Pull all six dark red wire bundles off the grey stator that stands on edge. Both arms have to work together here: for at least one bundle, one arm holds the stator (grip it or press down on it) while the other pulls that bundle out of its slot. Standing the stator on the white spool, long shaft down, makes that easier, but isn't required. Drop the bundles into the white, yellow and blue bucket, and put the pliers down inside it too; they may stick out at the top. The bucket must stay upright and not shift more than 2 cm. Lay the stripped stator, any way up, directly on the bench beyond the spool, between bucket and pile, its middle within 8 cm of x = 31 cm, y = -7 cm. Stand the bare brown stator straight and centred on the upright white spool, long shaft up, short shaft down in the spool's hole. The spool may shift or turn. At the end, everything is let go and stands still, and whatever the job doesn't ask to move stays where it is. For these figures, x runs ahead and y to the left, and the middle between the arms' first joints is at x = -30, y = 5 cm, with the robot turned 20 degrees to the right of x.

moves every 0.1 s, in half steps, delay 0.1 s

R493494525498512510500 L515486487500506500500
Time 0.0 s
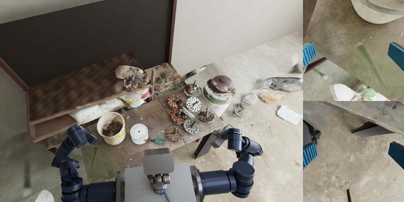C554 R606787371498596527571482568091e654760343 L388786376497596527582517446091e354761328

R488488550497526518500 L533474474497510497500
R476480582497542530500e504480510 L555454460496518498500e495448531
R467472608496554541500e496480517 L573438447496524498500e497424542
R466476623494560545500 L585436452496526498500
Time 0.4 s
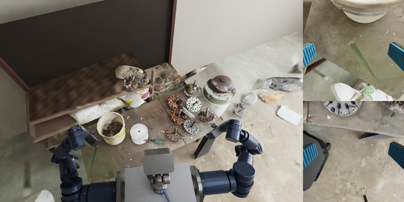C554 R600784388485596525590502545091e652759345 L398776368501597525576516437091e357753335

R462484626493562546500 L602442461496528498500
R462498624494560545500 L613454480496532495500e547424557
R463510625494560545500 L622464497496534495500e548424548
R467520617493558543500e454536511 L621480511496528498500
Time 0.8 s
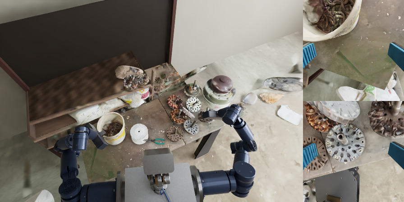C554 R591783416466588532593536500091e646761349 L421766364508597522561513422091e367739346

R469522610496554541500e451538508 L622490518496528498500
R478518578497538530500 L628504521496526495500e591492537
R488510550497524518500 L623520522495524497500e593508527
R498504525499514508500 L620532522495528497488
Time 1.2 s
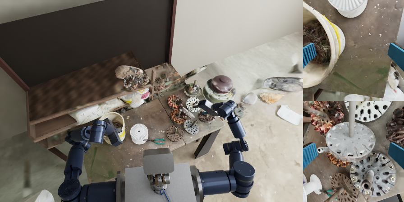C554 R585787434458581541578555472091e639766351 L447766369513598518545510411091e385736354

R504500505 L619540521495530497488
R506500500 L611552520495528497500e595548502
R506500500 L611558520495528497500e601556494
R507498499 L611564517493526498500
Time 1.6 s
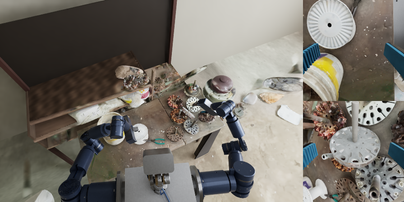C554 R584787435458580542577556471091e637767351 L471776375517598511525507403081e404742356

R508498501 L608566517495526497500
R504500502 L605568517496526495500e584534480
L607570518495526497500e592530475
Re490508501 L603566514492524497500
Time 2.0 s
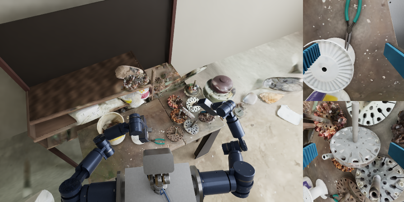C554 R585787435457580542577557471091e637767351 L493791380519598505505504400081e421747353

Re489508502 L594560513495522497500
L569544509497516497500
L546526504497510497500
L526512499e528502489
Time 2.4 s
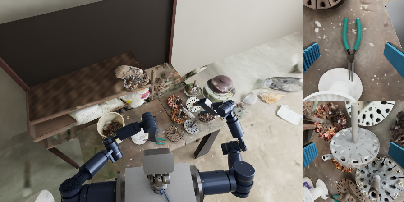C554 R585787435458580543577557470091e637768352 L507801383521598500493501400081e433746350

L509502495e512508492
L505504496
L505504496
L503502495
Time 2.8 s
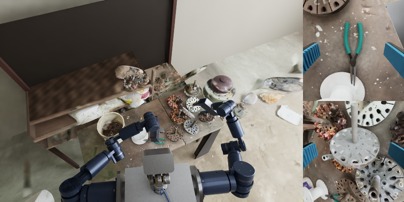C554 R585787435458580543577557470091e636768352 L508801383521598500493501400081e435746349

L502502496
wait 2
R491522511500500500460 L507526499500500500487
R480542520500500500460 L513554499500502500487
R470566532502500499462 L517580498
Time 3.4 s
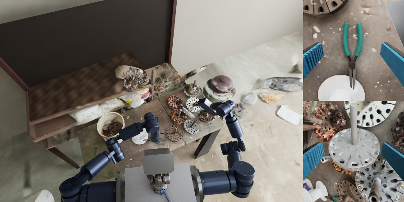C554 R584791437458580543577557470056e634770351 L509807383522598499492501400069e436748348

R460586543502500499480 L519600497
R462574536500500500493 L510578496
R470552526 L503546497e514530480
R480538520 L502530499e515524481
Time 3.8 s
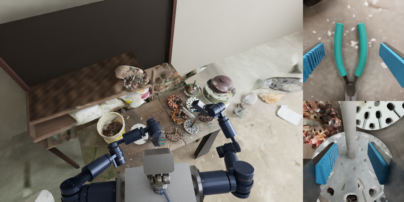C554 R576806445458580543577557470037e629773351 L512822383522598499491501400069e438754345

R483530515 L503524497
R491516508 L500510500
R497504503
hold
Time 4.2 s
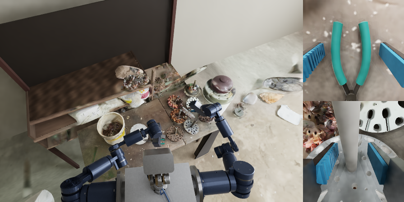C554 R574810447458580543577557470037e626773352 L512825383522598499491501400069e439757343

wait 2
R496502498
R492504499
R496504501500500500463 L500500500500500500460
R498500501500500500463 L500500500500500500460
R500500500500500500481 L500500500500500500460
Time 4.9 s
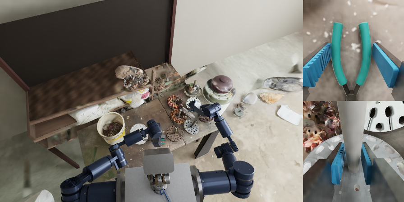C554 R573811447458580543577556470012e625774352 L512825383522598499491501400048e439757343

R500500500500500500489 L500500500500500500460
R500500500500500500489 L500502500500500500460
R500500500500500500489 L500500500500500500460
R500476500 L500480482
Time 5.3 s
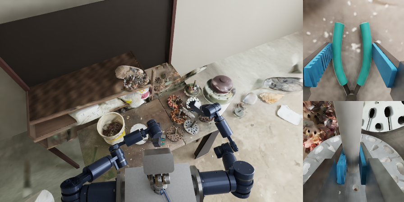C554 R573811447458580543577556470012e625773353 L512825383522598499491501400048e439757343

R503452503 L497464463
R503436503500502503490 L491440441
R501424504499502508490 L492414424e499526487
R497400503499500517490 L491392450500506497490e507496499
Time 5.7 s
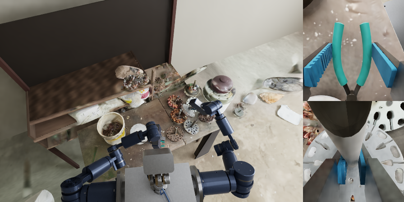C554 R573800446457580542576557470011e626768356 L511812370522598499492501400048e437759344

R491384502497502527490 L490376480498510494490
R458386510495502531490 L474368501498510491490
R428400518495502531490 L460370512499510490490
R399424512497502530490 L441380520501510492490e449430545
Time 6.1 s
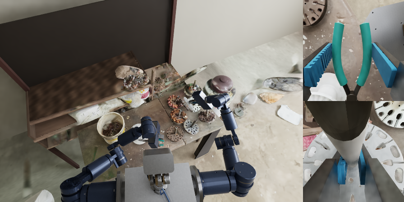C554 R566777448442571540562570465011e623762361 L506785369527596495484500401048e435751347

R383446507498500525490 L428386524498510491490e432424549
R379466489497500527490 L404410531498508491490
R378472476495502531490 L391430534499510490490
R379482465495500531490 L383458536498510491490
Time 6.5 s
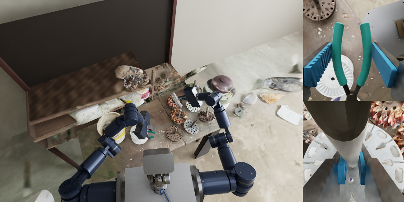C554 R541769447429558539546581463011e613763362 L487765374534594491476500403048e420741354

R381486461496502532490 L379478537498508491490e396490514
R381490458497502530490e435552469 L377490539498508491490e390492508
R382490457495500528490e431548464 L374496539498508491490
R381488455495500528490 L380508539494506478490
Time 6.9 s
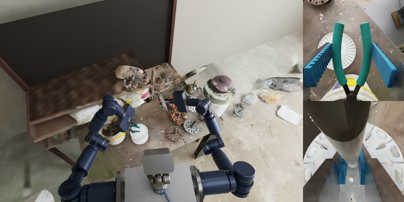C554 R515766438418542539526588460011e600773356 L460762382539591487468500405048e400741355

R381490455495502528490 L383520539488504465490
R378490452497502530490 L403538532482500452490
R380490454497502530490 L425546526478498445490e417542463
R389488459495500528490 L446546518483498462490e444522475
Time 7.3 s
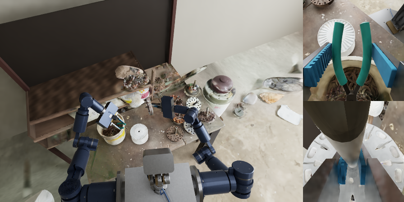C554 R489764429412525539507590458011e586781346 L439769389566571475465500406048e383747351

R395490459496500525490 L468540512491498481490
R424490468497502518490 L481546509498498491490
R450492480498500513490e489504488 L486552505
R478496493498500507490e511500506 L491548502
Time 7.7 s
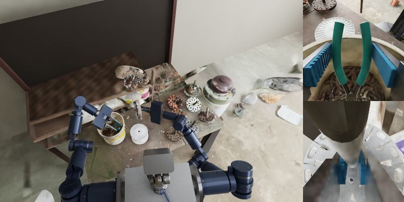C554 R472763422409513539494589455011e576783339 L434779391573564474466500406048e377751347

L494542502
L498524501498500501518
L500508500498500501518
Re514498509 L500500500500500500513
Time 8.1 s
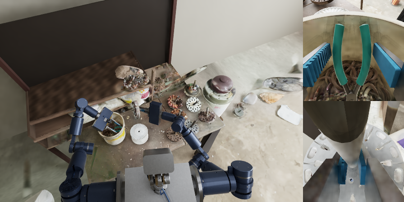C554 R471763422409513539494589455011e578783340 L433784391573564474467499406066e377754346

Re514498509
hold
hold
hold
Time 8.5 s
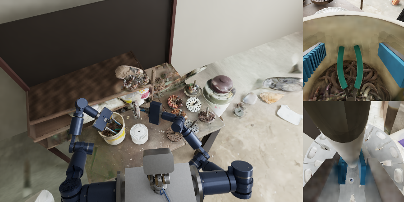C554 R471763422409513539493589455011e579783340 L433784391573564474467499406066e377754346

hold
hold
hold
hold
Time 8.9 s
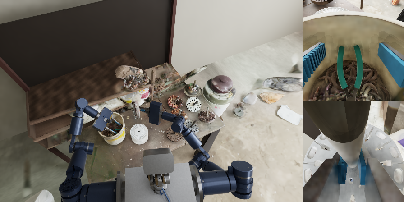C554 R471763422409513539493589455011e579783340 L433784391573564474467499406066e377754346

hold
R486506491501496504490 L500480500
R473512481501492510490 L500460500
R468518475501490513490 L506460500499494496460
R466518474502490511490 L510468499496486493460
R469516477499490511490e508498506 L517460498490468485474
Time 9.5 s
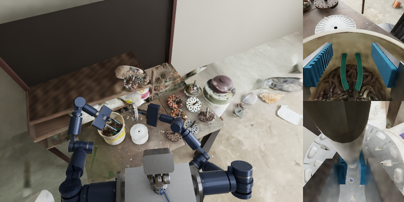C554 R465766417406505533489590457011e579784340 L434776391575561477472498404030e376756344

R474512483501492510490e509494511 L526448499486452478491
R488508492501496504490 L531442496483442472500
R497502497 L536434495484434469500
L533438495483438472500
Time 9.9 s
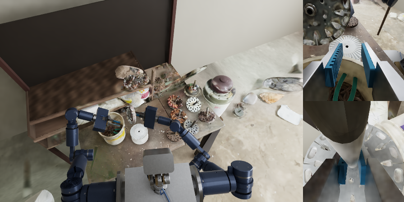C554 R461767415404500529487589457011e579784340 L441763391590544508514487402023e376771334

L531444496485444473500
L524458497490458480500
L514474498494474487500
Re511496509 L507488499498488494500
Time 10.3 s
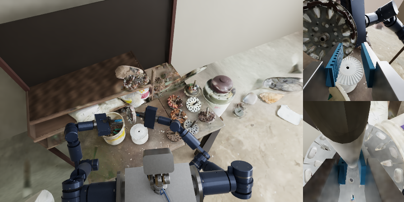C554 R461767414404500529487589457011e580783340 L446753390589532534542475413023e381784325

Re511496509
hold
hold
hold
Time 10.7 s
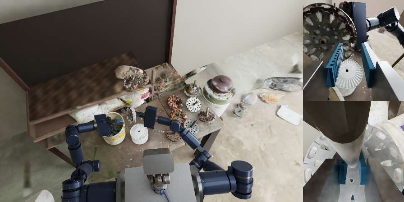C554 R462767415404500529487589457011e581783341 L447753390588531535543475413023e383785324

hold
hold
hold
hold
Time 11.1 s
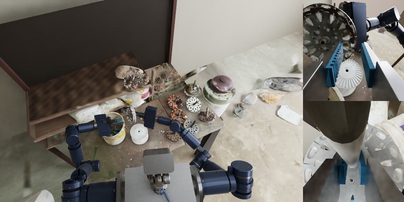C554 R461767414404500529487589457011e581783341 L447753390588531535543475413023e384786324

hold
L522510510493496495500
L544518517488494492500
L558520521491496492500
L564522524495496494500
L547516517
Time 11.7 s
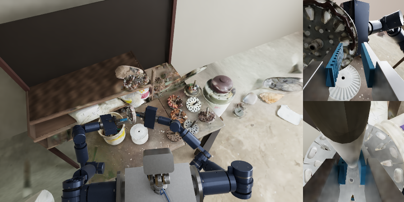C554 R461767414404500529487589457011e581783341 L458757395589529537545467417023e391788324

L528508510
L512504505500500500477
L504502502500500500477
L501500502500500500493
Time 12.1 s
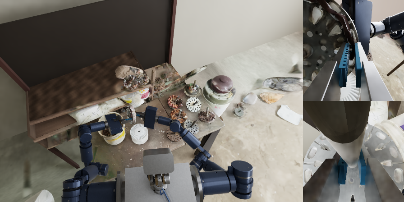C554 R461767414404500529487589457011e581783341 L462758396589529537545467417007e394789324

L500500500500500500494
L500500500500500500494
hold
L479494492
L459486483
L429502485491498505494
L403518489482496510494
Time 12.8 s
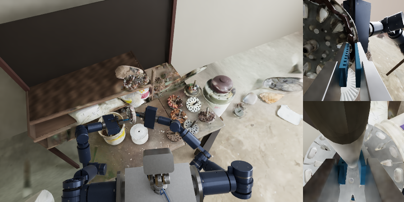C554 R461767414404500529487589457011e581783341 L454758394588530536546465418007e389787323

L390530496476492515494
L387538501473490515494
L416530502479494513494
L445520501485496508494
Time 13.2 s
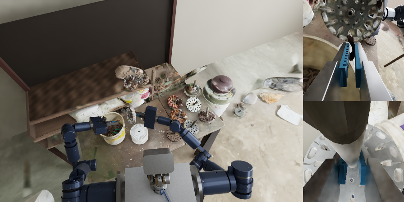C554 R461767414404500529487589457011e581783341 L432764394582545534554457428007e377783324

L473508500494498502516
L494502500498500501516
L500500500500500500506
hold
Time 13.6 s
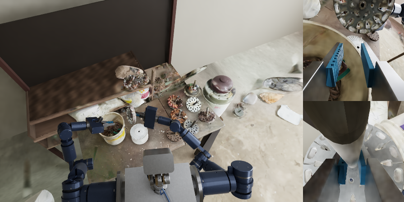C554 R461767414404500529487589457011e581783341 L429766394581548534555455430022e373781324

hold
hold
hold
hold
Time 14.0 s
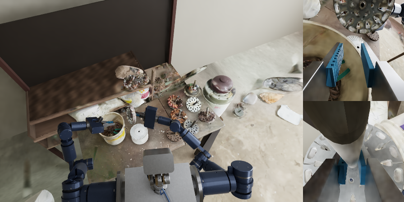C554 R461767414404500529487589457011e581783341 L429766394581548534555455430022e373781324

hold
hold
L520490504495498494500
L538478507489494488500
L566462511484490479500
